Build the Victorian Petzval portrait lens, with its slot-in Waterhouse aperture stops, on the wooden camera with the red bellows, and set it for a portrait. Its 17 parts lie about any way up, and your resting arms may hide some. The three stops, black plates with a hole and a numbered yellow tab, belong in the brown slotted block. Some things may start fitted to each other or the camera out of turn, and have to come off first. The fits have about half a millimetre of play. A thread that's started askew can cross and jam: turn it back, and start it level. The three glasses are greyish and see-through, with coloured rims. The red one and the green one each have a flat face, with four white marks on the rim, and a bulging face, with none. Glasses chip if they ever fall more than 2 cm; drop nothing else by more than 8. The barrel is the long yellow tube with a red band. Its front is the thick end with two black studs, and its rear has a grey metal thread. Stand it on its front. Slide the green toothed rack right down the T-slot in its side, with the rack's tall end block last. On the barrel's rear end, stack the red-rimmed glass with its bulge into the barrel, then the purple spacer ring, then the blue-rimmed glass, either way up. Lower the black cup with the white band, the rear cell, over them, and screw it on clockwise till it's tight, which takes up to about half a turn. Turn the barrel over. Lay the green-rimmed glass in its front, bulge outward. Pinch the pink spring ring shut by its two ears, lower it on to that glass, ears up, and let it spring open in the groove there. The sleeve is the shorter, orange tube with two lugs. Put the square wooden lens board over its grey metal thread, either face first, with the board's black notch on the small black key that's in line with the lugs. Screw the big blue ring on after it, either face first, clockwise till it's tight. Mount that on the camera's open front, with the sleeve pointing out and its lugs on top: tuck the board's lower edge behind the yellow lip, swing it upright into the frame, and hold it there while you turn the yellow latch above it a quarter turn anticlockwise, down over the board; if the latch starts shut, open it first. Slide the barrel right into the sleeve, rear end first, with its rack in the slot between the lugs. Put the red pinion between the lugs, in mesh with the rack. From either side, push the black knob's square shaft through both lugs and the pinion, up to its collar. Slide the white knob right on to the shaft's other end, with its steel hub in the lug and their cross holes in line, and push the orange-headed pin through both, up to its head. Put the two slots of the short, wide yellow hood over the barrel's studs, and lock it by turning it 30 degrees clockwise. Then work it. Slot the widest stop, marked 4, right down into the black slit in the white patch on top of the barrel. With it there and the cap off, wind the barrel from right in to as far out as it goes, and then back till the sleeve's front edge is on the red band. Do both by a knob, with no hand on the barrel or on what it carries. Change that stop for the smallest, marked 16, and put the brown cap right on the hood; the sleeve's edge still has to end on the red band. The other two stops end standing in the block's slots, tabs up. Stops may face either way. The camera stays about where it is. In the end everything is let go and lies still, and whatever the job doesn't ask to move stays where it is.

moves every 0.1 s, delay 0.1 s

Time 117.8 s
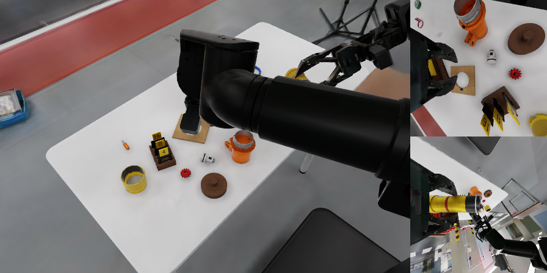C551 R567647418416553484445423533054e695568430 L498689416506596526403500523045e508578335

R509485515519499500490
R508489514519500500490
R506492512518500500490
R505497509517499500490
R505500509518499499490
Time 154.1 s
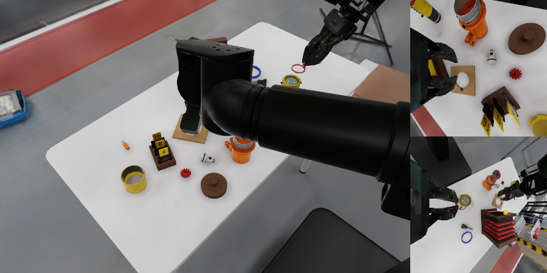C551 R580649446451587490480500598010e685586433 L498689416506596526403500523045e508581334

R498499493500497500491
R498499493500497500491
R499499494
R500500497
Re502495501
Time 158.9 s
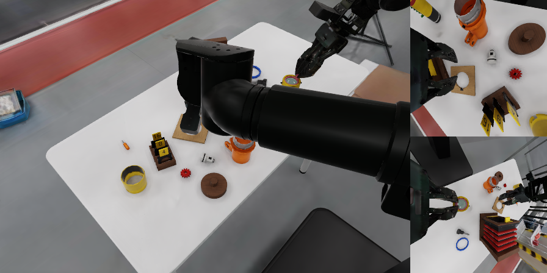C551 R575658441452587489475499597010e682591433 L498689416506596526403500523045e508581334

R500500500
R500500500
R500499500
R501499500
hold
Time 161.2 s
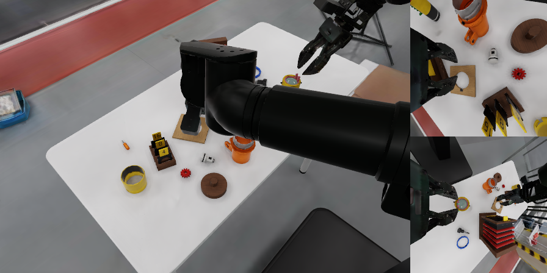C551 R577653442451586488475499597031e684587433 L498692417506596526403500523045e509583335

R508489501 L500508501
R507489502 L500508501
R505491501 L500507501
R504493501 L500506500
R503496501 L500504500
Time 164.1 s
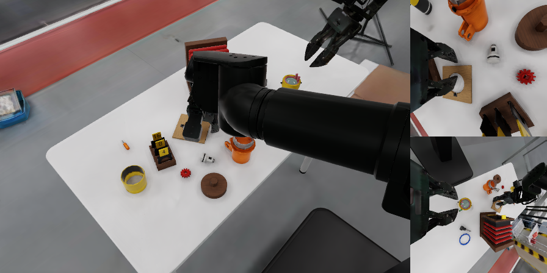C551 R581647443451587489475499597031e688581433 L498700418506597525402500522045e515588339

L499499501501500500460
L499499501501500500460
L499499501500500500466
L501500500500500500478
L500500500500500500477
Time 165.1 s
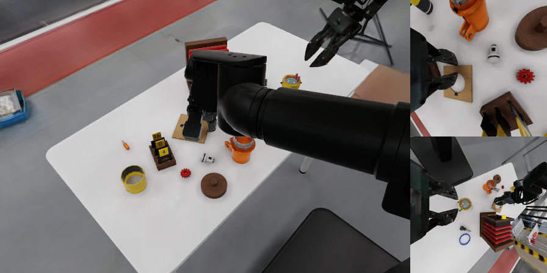C551 R581647443451587489475499597031e688581433 L498700418505597525402500522024e514587339

R494499495494502501500 L500486500
R489498490489505503500 L500472499
R487497492488506504500 L497462500502501500490
R489497495489506503500 L497460498
R490498494490505503500 L497462495
R489498494491505503500 L506465494503502500490
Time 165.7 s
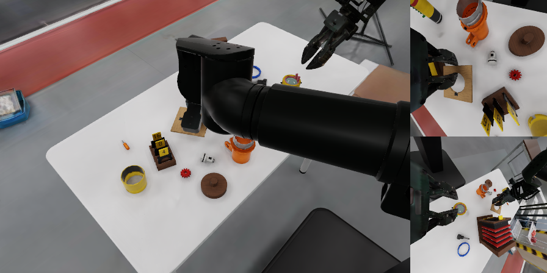C551 R577646438447581476482517597031e685587432 L498686416506597525402500522024e507579333

R490498495490505503500 L514467491505502501490
R490498494490505503500 L519469487505502500490
R493499497494503502500 L513479493503502500490
R493500496494503502500 L514481494504502500490
R492499494491504502500 L521479490505502500490
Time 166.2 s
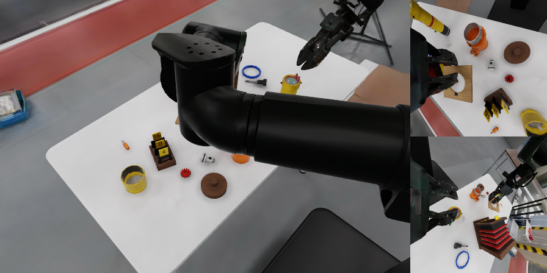C551 R572645435441574468488531594031e683593431 L504673411506595531403498524024e500573322

R491499493490505502500e497506499 L525476487505502500490e490487477
R494500497494504502500e499500500 L517482492503502500490e494488487
R494500498494503502496 L515482492503502501490
R493500495491504502500 L519480489504501501490
R490499494490505502500 L526476487505502500490
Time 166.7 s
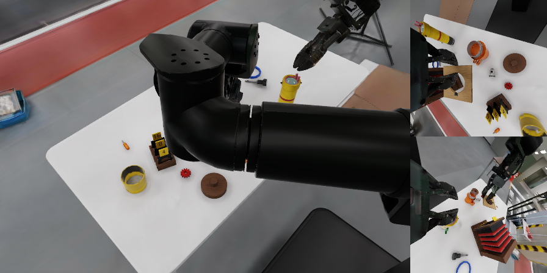C551 R568644431436566462492544589029e681596430 L515664405506593537403496526024e496569312

R494500496494503501500 L517482492504502500490
R494500496494503502500 L516483492504502500490
R492499494491504503500 L520479490505502501490
R490500493490505502500e498507497 L526475488505502500490
R493500496494503501500e499502499 L517482493504501500490
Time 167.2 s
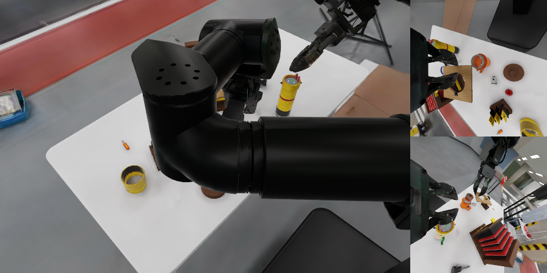C551 R564643428431558457496557582027e679601428 L526654399507590543404494528024e494567304

R494501496494503501500 L515483493504502500490
R491498495491504503500 L520479489504502500490e498489487
R491499494490505503500 L525475488505502500490e498487486
R494500496493503501500 L515483492504502501490
R492500495492503502500 L519488494504502501490
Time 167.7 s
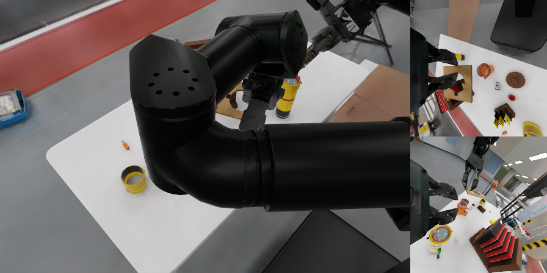C551 R560642425426549454499568573027e678605426 L536644394508587549405492530024e493564298

R489498492489505503500 L527488495506502501490
R491500492490505502500 L527490495505502500490
R491500494490505502495 L514505503503501499490
R490499494490505503495 L505516511
R491500493491504503500 L504520510
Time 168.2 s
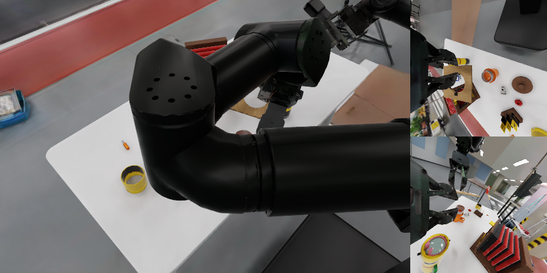C551 R556641421420537452501580560025e677610422 L545642394508583556406488532024e493565297

R495501496494503501500 L503513506
R494500495493503501500 L501505503
R491499494491504502500
R491500493491504502500
R495501496494503502500
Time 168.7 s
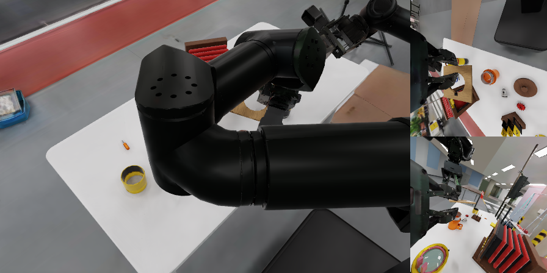C551 R552640418417528452501587549023e675615419 L545647397509583555406489532024e493567300

R496501497495503501500
R495500496494503501500
R494500495494503502500
R494500496494503502500
R495500496494502501500
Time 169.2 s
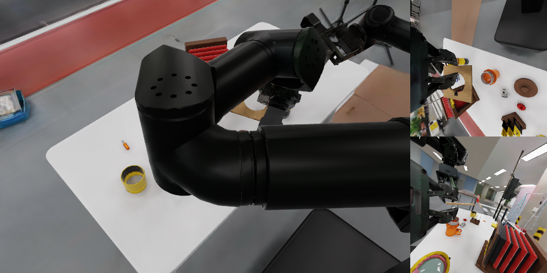C551 R549640416413519454500593538023e675618414 L545647397509583555406489532024e493567300

R497501498
hold
hold
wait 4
R492501497500498500500
R485503494
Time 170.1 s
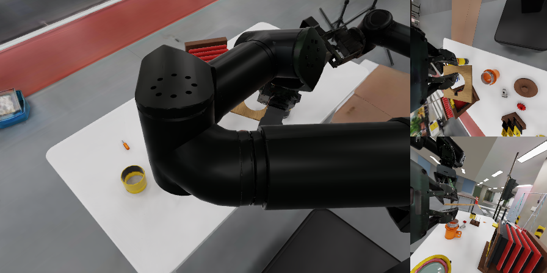C551 R548640415413517455501594534023e674620413 L545647397509583555406489532024e493567300

R486500494500498500500
R489501495
R490500496500499500500
R491501495
R494500497
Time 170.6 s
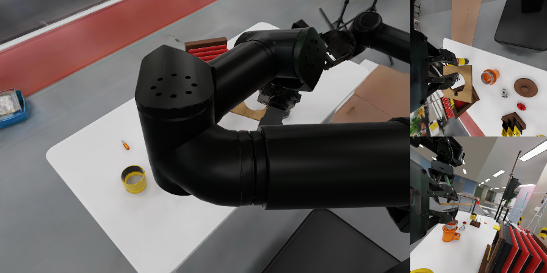C551 R542641412414517453500594534023e668621414 L545647397509583555406489532024e493567300

R494500497
R493500498
R493501497
R494501497
R496500498
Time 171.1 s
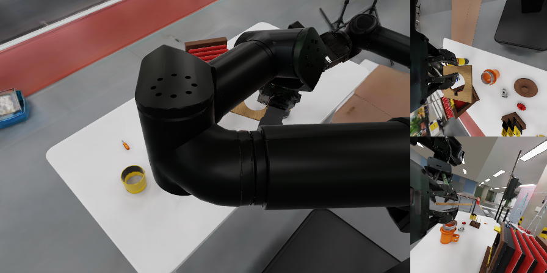C551 R539642411414517452500594534023e666622414 L545647397509583555406489532024e493567300

hold
R500499501500499500477
R500500501500499500477
R500499500500500500485
R500499500500500500494
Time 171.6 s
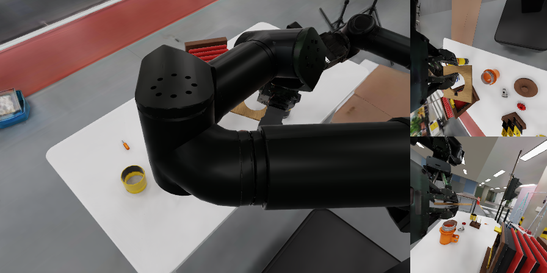C551 R538642411414517452500594533007e665623414 L545647397509583555406489532025e493567300

R500500500500500500494
R500500500500500500494
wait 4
L500500499501501500514
L500500499501501500512
L501500499500500500509
hold
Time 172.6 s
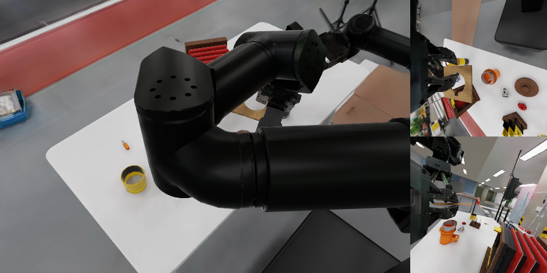C551 R538642411414517452500594533007e665622414 L545646397509582556406489532033e493567299

hold
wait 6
R512497506 L499490494
R523495512499501501494 L498480487
R526505511497506501494 L495470487
R524515504494510501494 L495465489
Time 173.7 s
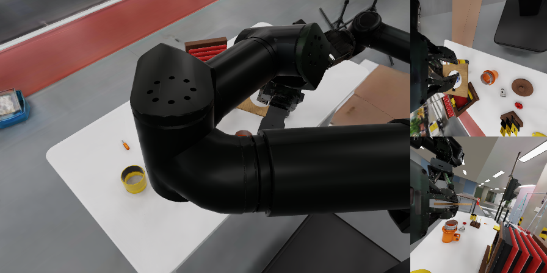C551 R542641413414516452499594533007e668621414 L546643394510583555406490532034e493565297

R518515498495507500494 L496474495
R509520492494508501494 L492475506499499501500
R502524487493511503494 L488472511495498499500
R503524483493508501494 L486474516497498500500
R502520485493507501494 L483493519496497500508
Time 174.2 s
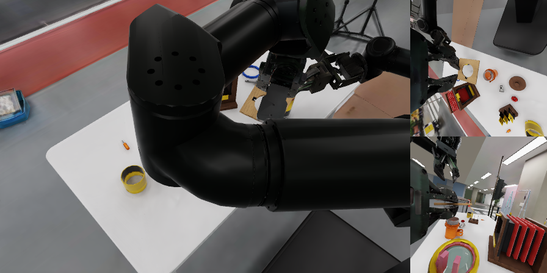C551 R548650412407510466502597524007e679625401 L543630391510585551405492532034e493557296

R501521488494509502494 L481509522493496499508
R502525485493509501494 L478513524492496498506
R502526483492510501494 L483520522493497499520e506496527
R501527483492511502494 L486526520494497499519e506500526
R502525483493509501494 L490525514495498499514
